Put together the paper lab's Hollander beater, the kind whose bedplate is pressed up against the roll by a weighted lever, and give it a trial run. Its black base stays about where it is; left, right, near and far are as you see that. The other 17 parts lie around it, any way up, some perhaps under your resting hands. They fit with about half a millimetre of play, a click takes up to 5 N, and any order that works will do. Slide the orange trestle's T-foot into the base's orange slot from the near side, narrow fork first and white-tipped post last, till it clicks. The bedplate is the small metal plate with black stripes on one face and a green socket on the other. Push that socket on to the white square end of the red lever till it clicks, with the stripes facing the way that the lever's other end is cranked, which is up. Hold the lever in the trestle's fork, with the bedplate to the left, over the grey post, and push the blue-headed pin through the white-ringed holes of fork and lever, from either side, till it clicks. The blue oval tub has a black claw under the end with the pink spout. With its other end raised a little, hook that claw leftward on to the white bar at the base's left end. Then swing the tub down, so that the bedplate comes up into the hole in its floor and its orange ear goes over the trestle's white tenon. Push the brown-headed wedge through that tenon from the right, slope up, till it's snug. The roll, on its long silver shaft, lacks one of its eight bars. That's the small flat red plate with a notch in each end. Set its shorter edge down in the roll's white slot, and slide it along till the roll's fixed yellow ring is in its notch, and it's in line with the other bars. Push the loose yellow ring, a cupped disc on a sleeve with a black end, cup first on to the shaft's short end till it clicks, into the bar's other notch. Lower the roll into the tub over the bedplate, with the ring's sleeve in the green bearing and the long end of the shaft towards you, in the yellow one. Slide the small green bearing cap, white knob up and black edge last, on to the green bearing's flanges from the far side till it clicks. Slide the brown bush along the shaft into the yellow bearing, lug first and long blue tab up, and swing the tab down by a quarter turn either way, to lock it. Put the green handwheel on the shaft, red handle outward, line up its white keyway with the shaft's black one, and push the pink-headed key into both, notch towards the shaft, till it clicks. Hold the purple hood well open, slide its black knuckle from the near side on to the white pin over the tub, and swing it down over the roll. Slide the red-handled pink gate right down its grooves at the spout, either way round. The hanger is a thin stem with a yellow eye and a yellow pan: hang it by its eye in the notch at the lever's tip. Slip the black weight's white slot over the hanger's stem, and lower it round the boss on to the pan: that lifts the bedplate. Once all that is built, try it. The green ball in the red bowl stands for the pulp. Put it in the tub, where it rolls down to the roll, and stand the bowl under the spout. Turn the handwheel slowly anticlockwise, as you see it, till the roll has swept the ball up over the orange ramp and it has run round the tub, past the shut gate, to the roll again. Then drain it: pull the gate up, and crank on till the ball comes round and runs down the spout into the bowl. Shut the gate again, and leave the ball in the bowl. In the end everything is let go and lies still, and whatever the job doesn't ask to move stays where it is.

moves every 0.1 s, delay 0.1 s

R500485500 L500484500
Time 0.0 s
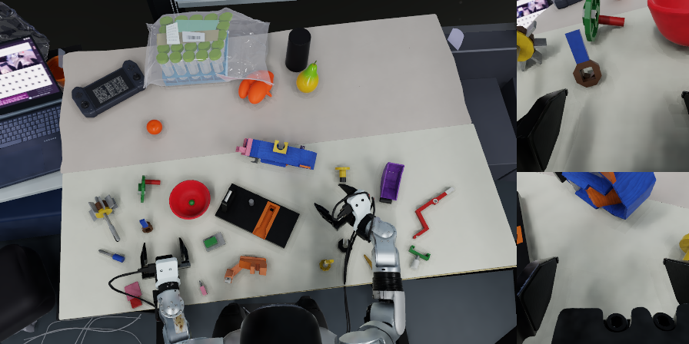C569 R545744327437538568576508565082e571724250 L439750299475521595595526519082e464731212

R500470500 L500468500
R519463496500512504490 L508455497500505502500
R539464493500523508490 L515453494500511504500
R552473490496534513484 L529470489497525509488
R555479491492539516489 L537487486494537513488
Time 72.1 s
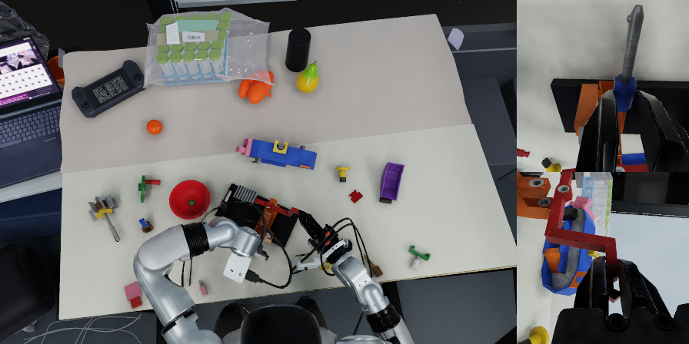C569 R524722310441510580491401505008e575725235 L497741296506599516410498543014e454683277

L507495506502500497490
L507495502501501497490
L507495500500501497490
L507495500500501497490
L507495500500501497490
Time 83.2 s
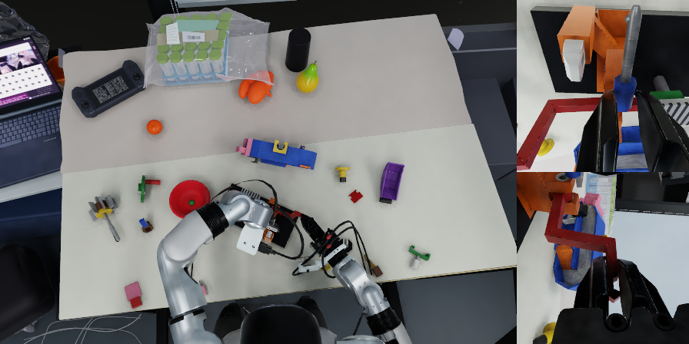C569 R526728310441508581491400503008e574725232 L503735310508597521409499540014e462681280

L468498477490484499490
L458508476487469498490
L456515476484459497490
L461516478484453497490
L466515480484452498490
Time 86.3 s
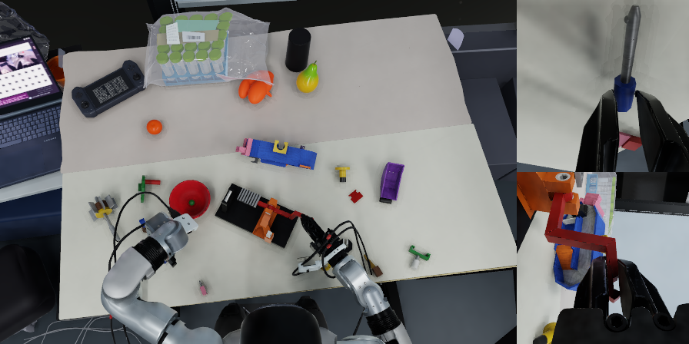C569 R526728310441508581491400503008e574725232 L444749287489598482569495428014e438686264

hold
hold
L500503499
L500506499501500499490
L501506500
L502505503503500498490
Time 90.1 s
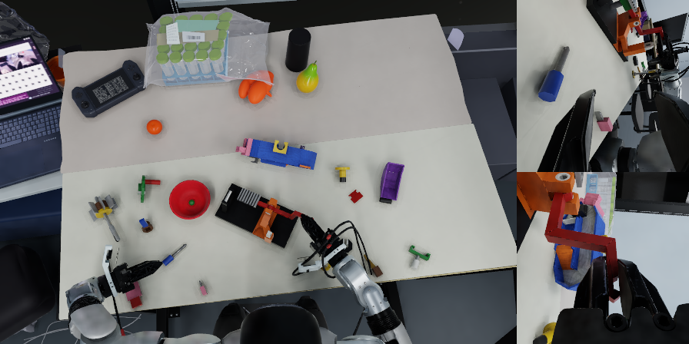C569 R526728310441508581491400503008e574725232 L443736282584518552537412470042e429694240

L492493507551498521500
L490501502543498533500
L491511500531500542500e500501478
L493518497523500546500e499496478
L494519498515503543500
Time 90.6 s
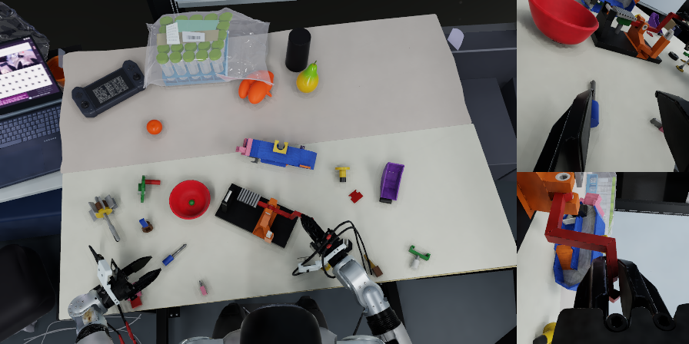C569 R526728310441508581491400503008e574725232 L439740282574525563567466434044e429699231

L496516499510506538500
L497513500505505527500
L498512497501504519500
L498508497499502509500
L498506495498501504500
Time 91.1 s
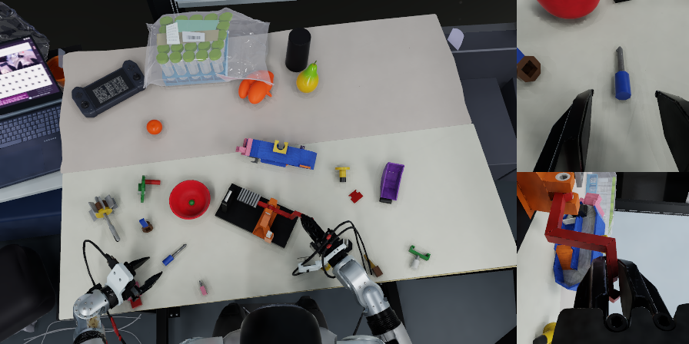C569 R526728310441508581491400503008e574725232 L438745282564548560568500427044e429695228

L499504496
L499503496
L499503496
L498503496
L499502497
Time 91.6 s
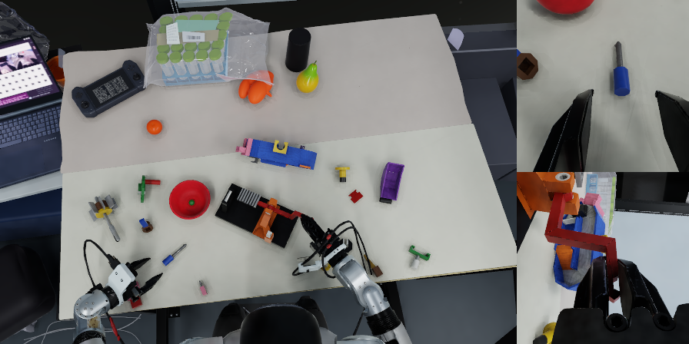C569 R526728310441508581491400503008e574725232 L438746281564548560568500427044e429695228

hold
hold
hold
hold
L505506505499499502490
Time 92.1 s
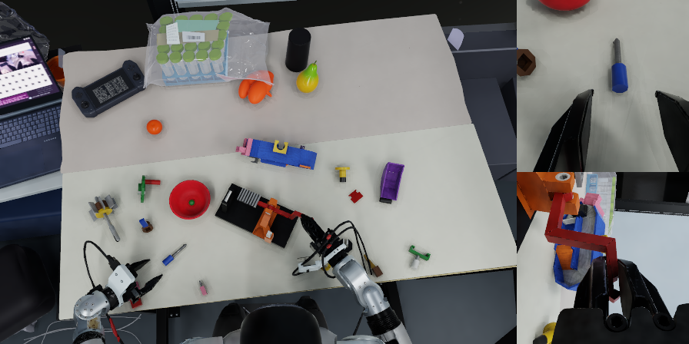C569 R526728310441508581491400503008e574725232 L438746281564549559568499427044e429695228

L509511508498498503490
L511512506497500503494
L509512504497500502495
L508511504497500502500
L507510504
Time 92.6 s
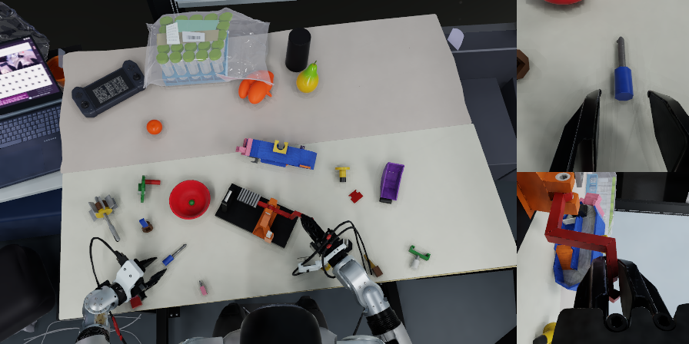C569 R526728310441508581491400503008e574725232 L441750285561553560570501428031e429695230

L506509502
L505508503
L505508503
L505507503
L504506501499500500494
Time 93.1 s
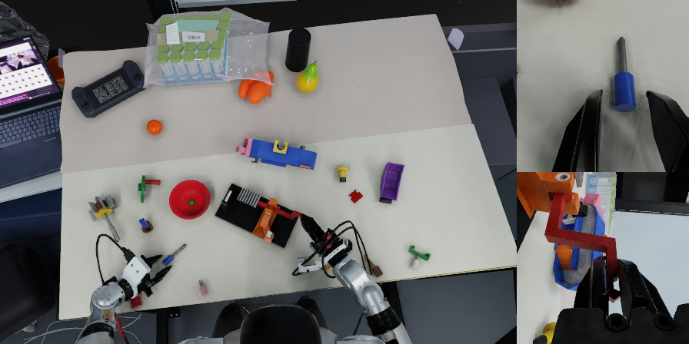C569 R526728310441508581491400503008e574725232 L443753286561553559570500428031e429697230

L503505501500500500494
L502503501500500500472
L502502501500500500475
L501501500500500500486
L501501500500501500486
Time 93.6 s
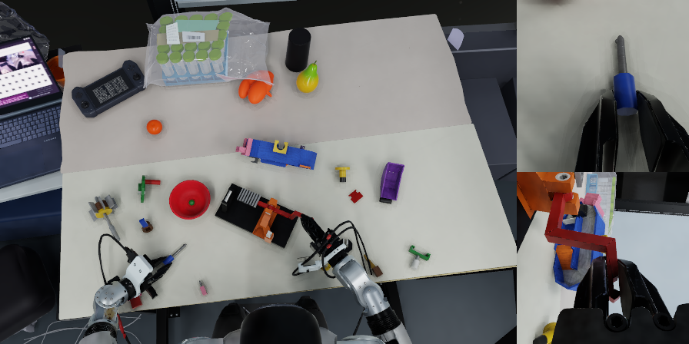C569 R526728310441508581491400503008e574725232 L444754286561553559570500428015e429698231

L500501500500501500487
hold
hold
hold
L500494500
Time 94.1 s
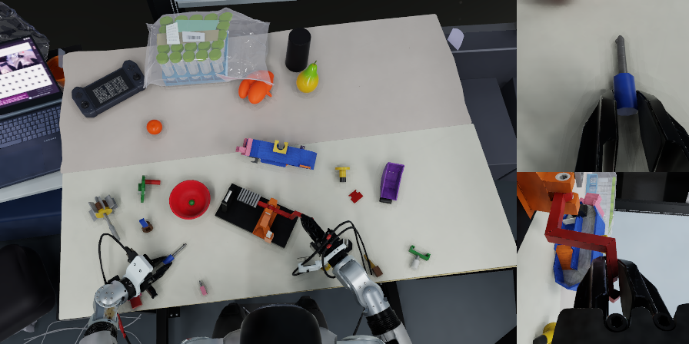C569 R526728310441508581491400503008e574725232 L444754287561553559569500428015e429697231

L500487500
L516477503501501493490
L534469509503502486490
L552468512501496476490
L560471512496489469490
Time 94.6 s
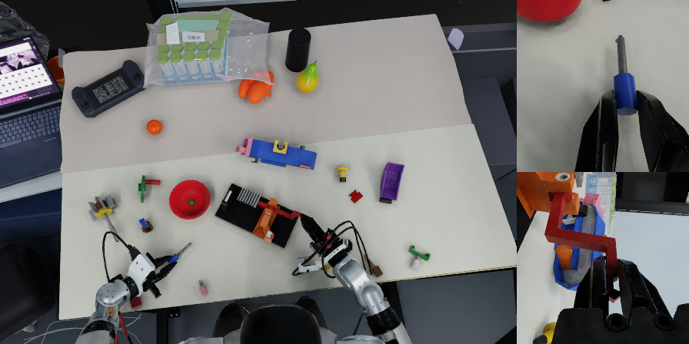C569 R526728310441508581491400503008e574725232 L453746287568545558569491428015e429694231

L565476511489482466490
L565480511483479466490
L567489509480481471490
L569495507478485476490
L569503504479493482490
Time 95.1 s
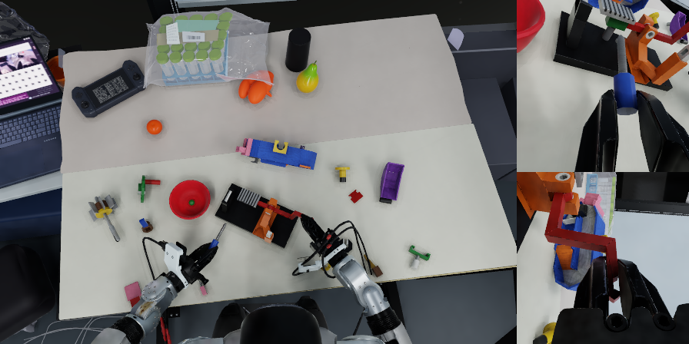C569 R526728310441508581491400503008e574725232 L480738295564527572572446457015e430701232

L568509501480500485490e520550517
L549511500485503491490
L531508500491504496490
L513505501495502500490
L508500502
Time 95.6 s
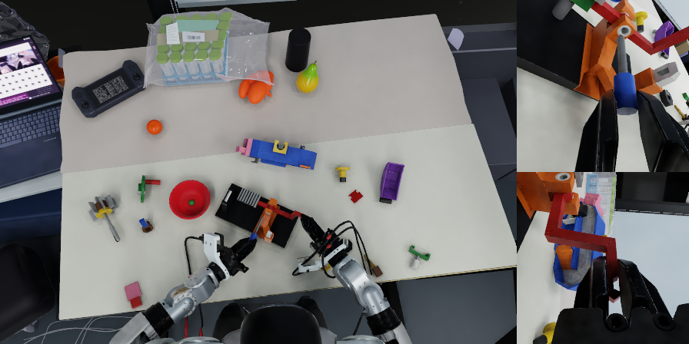C569 R526728310441508581491400503008e574725232 L499742298567531567564430469015e435715237

L505498501
L505497500
L504496499
L504495500
L504495500
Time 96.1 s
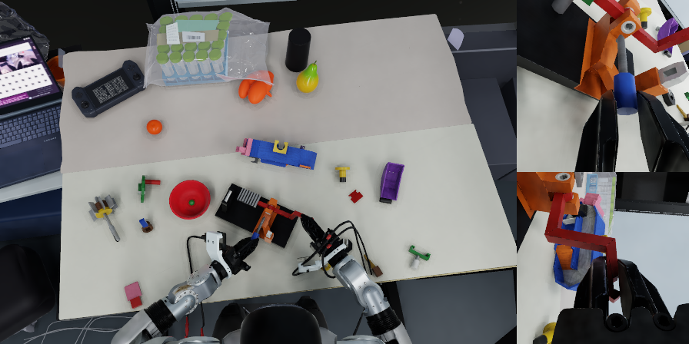C569 R526728310441508581491400503008e574725232 L499742298567533567564429470015e436716238

L504495500
L503496499
L503496499
L502497500
hold
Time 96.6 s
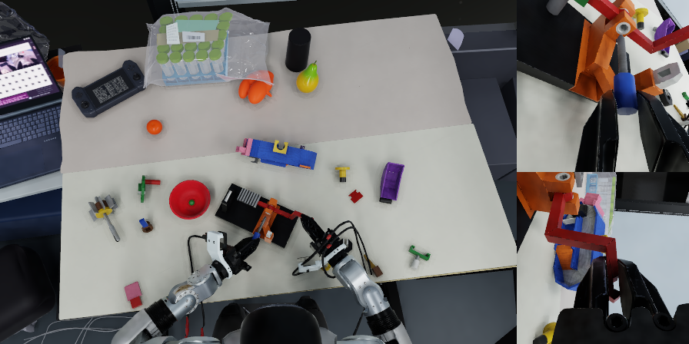C569 R526728310441508581491400503008e574725232 L500741298568531566563429469014e436716239

hold
hold
hold
R499500500
R499499500
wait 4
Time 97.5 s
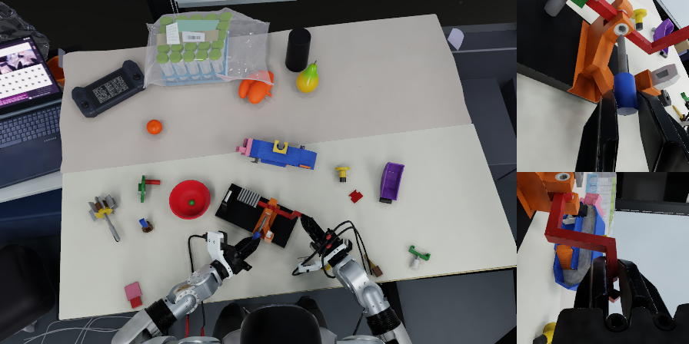C569 R526728310441508581491400503008e574725232 L500741298568531566563429469014e436716239

L501500502
L502500504500501500490
L502500504
L500503501
L500503500
L499502500
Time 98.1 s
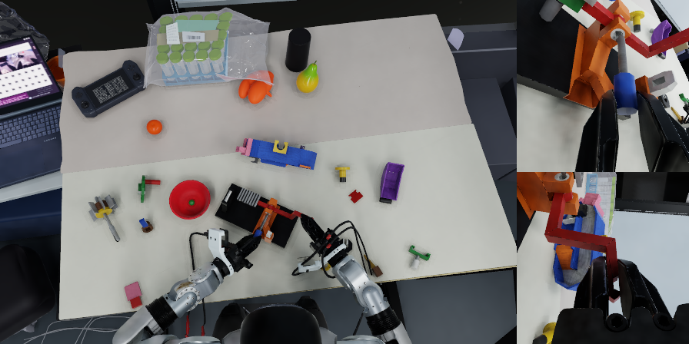C569 R526728310441508581491400503008e574725232 L501741300569531566563429468014e437716240

L499502500
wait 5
L500500502
L501500503
L502500505
L503501506
L504501507
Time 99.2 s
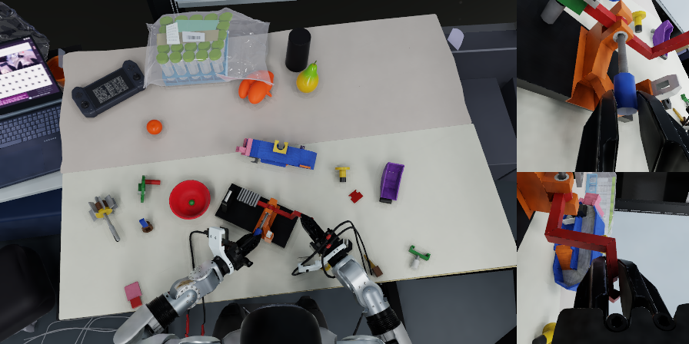C569 R526728310441508581491400503008e574725232 L501741301569531566563429468014e437717241

L504501507
L504501506
L504500506
L504500507
L503500506
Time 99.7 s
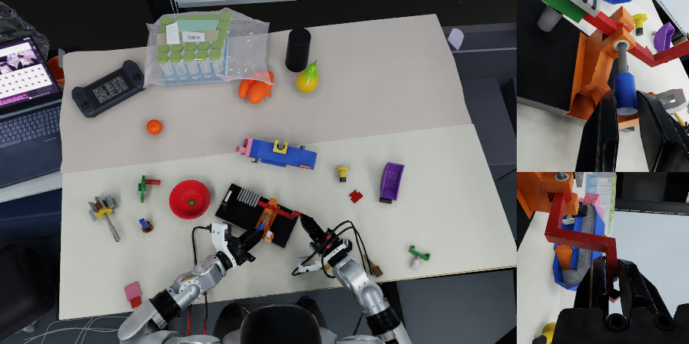C569 R526728310441508581491400503008e574725232 L503741304569531566563429468014e439718244

L504500507
L504500507
L504500507
L503500507
L504500507
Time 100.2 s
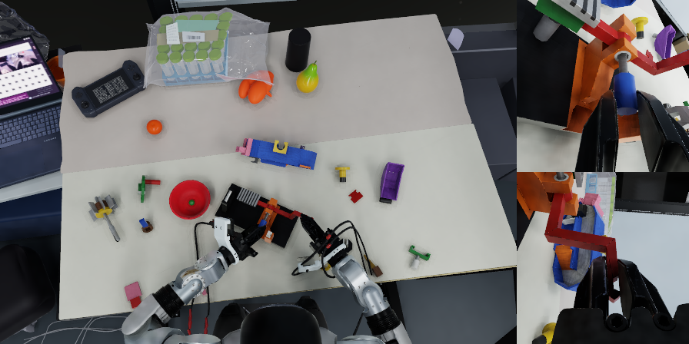C569 R526728310441508581491400503008e574725232 L504741307569531566563429468015e440719246

L504500506
L504500507
L504500507
L504500507
L504500507
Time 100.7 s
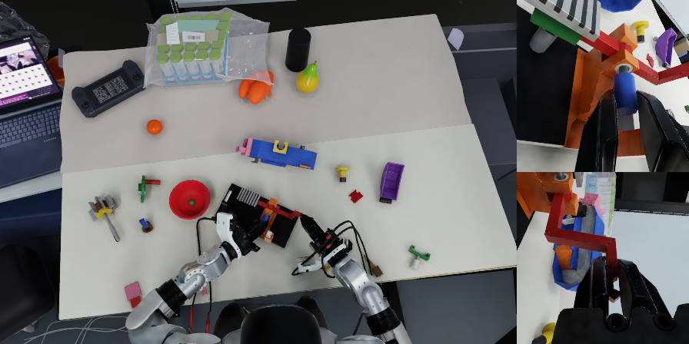C569 R526728310441508581491400503008e574725232 L506741310569531566563429468015e442719249

L504500507e507506503
L503500506e507506502
L502500504
L500500500
hold
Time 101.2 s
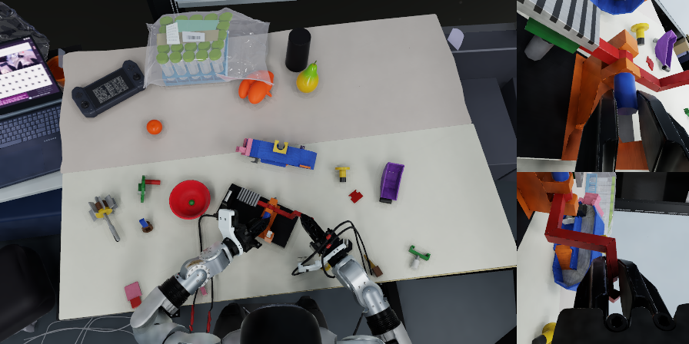C569 R526728310442508581491400503008e574725232 L507741311569531565562428468015e443721250

hold
hold
hold
R500500500499500500519 L500500500500500500516
R500500500499500500519 L500500500500500500516
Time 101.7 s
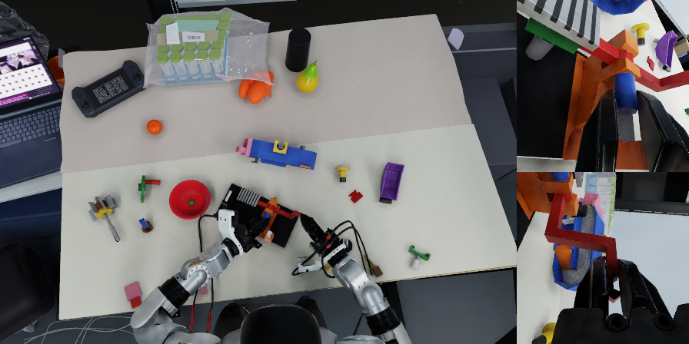C569 R526728310441508581491400503012e574725232 L506741311569531566563429468017e443721249

R500500500500500500514 L500500501500500499512
hold
hold
hold
hold
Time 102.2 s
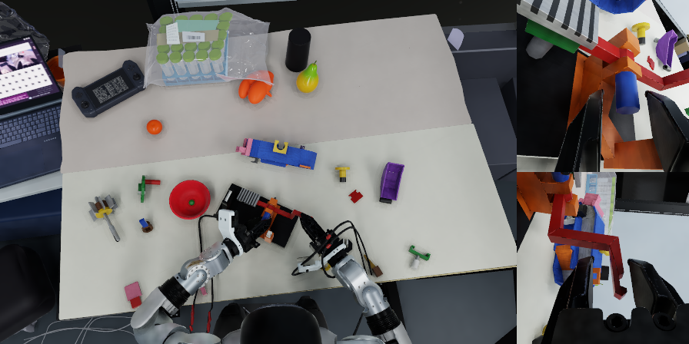C569 R526728310441508581491400503026e574725232 L506741311569531565562428468029e442720249

R499498494 L494495497
R497496488 L487491493
R499488483 L485479490504502501505
R502481483 L488469490509504502505
R503473484497500509500 L493455504524502509516
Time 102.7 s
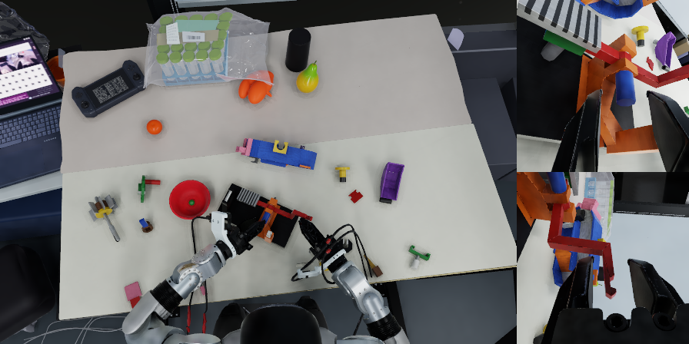C569 R526725304441508580491400503026e575725228 L501736309569530566564432464033e440718248

R504469486494499520500 L497446518536499514514
R504471491488498533500 L500452543540487518521
R503475495483498541500 L501465559538475518515
R502479499479497546500 L511487567526469520513e554524542
R503483501478496547500 L517504568515466524506
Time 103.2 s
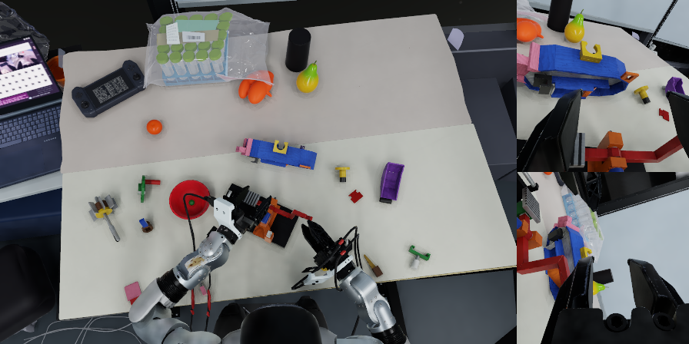C569 R527712301439494579537410522026e574725225 L503717328548504588585471455063e447718257

R503486502478494546505 L523515556505475524500
R503488504477493546505 L523521543499483524500
R502490506477491546500 L518521526496492518500
R502491506476489545500 L514516517496497513500
R501492507476487544500 L507509508498499507500
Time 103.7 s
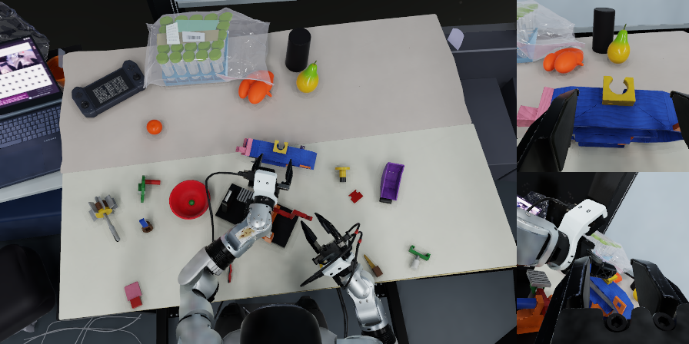C569 R528705303441479578579466551030e568729226 L512723346524513596597497477065e467719271

R501493507476485544500 L504502503500500504500
R500493507475484543500 L504498500
R501495507474483542500 L504497500
R500497508472482540500 L504497500
R501499509471481540500 L504496500
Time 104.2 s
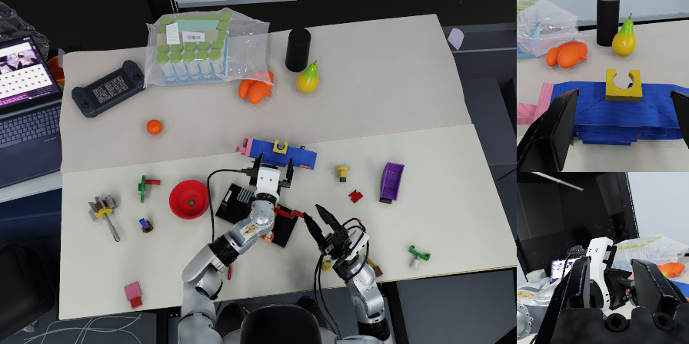C569 R528701307441470575565538566030e565731230 L513724347523514596597499477065e469718272

R500502508474482534500 L503497499
R500505507477484528500 L502498499
R500508504482488519500 L501499500
R500508503486492513500 L501499500
R499506501493496506500
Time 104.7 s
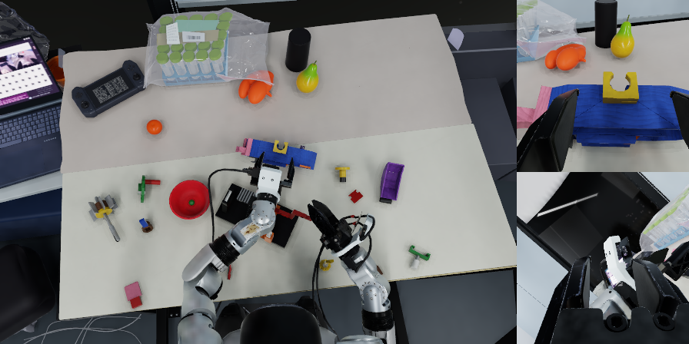C569 R529702309438471573530577556030e566731234 L513723347523514596597500476065e469718272

R499503501497498503500
hold
hold
hold
R498500499
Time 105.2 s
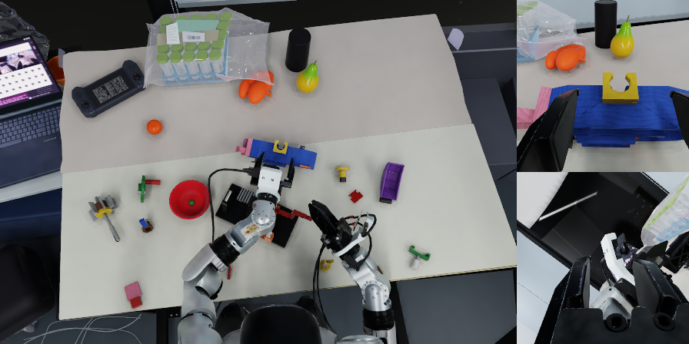C569 R529703310437472573527579554030e566730235 L513723347523514596597501476065e469718273

R498500499
hold
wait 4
L502504508500500500488
L504507514500500500488
L503508514499500500494
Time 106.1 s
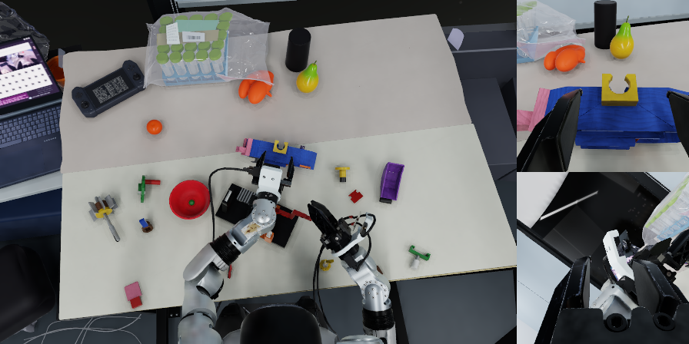C569 R529703310437472572527580554030e566730235 L515724349524513596597500476055e471717273

L501508512
L502507510
L501506510
L500505509
L500504508
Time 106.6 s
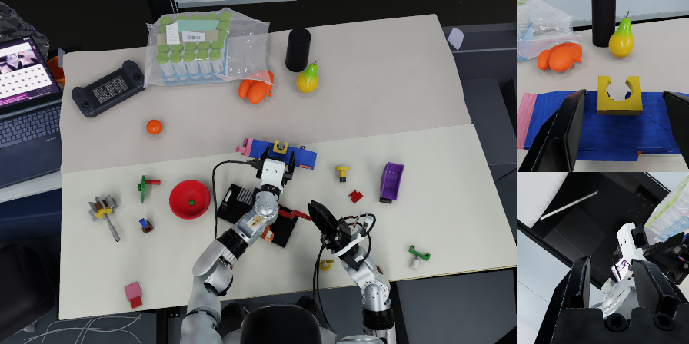C569 R529703310437472572527580554030e566730235 L515727353524514596597500476054e475715275

L501504507
L501503507
L500503505501500500486
L500502504501500500486
L500501502500500500460
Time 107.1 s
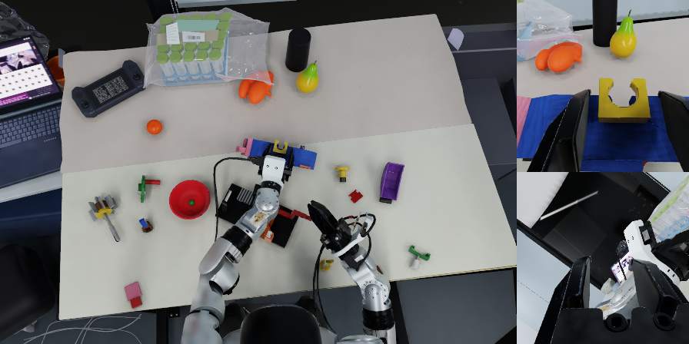C569 R529703310437472572527580554030e566730235 L516729356523514596597500476042e478714276

L500500501500500500460
L501499500500500500467
L501499501500500500467
L500499501500500500467
hold
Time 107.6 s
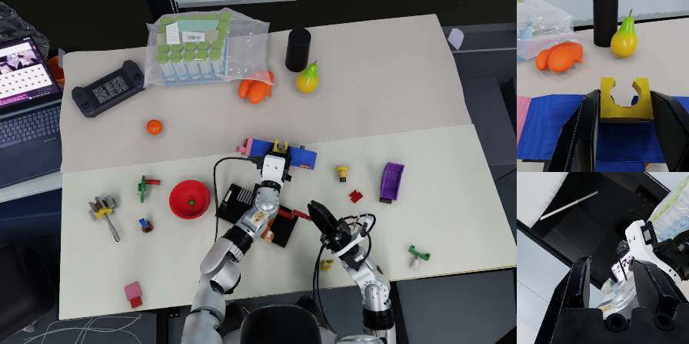C569 R529703310437472572527580554030e566731235 L516729356523514596597501477034e479714276

hold
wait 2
R493491503503499501500 L501492500
R485482506506499502500 L500485500
R474486512505500501500 L499481499502507500490
R467495516503502499500 L497482499504513501490
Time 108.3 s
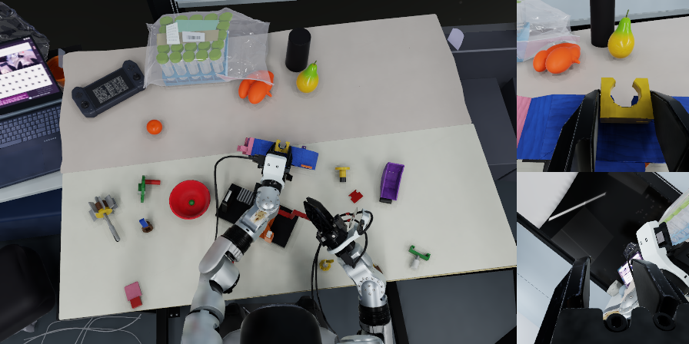C569 R523698311437465569523577559030e563731238 L516726356526514595596501474034e476713276

R471508515498502497500 L497481496507522504490
R479517513495502496500 L498481492509527506490
R487518509494501496500 L495477487512529511490
R491513506496500497500 L496471483515530514490
R495507504 L494465478517529518490
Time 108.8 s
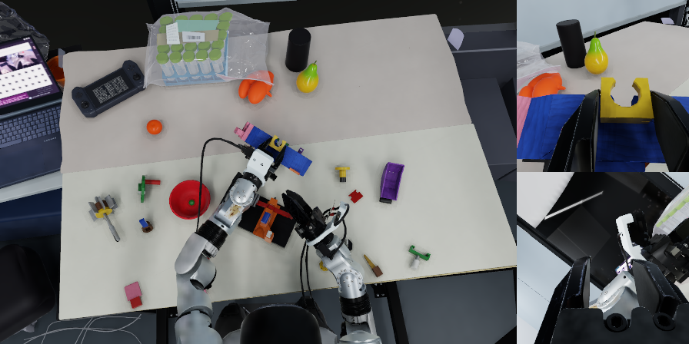C569 R514702315436470571526579556030e557733243 L513718352559509580578518440034e463708276

R498504502 L493462475517528519490
R499502502 L491461468518526519490
R499502501 L490462462518526518490
R499502501 L490465457517524516490
L492467454515523513490
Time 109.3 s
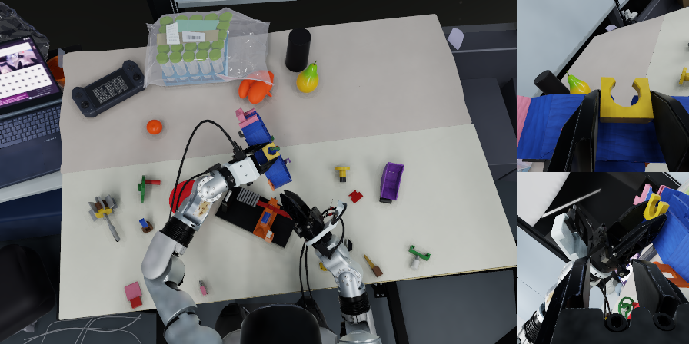C569 R514703315436471571526579556030e557733243 L509703338584516552537553424034e450699274

L495474451511523509490
L495477450508522506490e482495486
L497483451504521502490e484499486
L497488453502518501490
L497493460500515500490
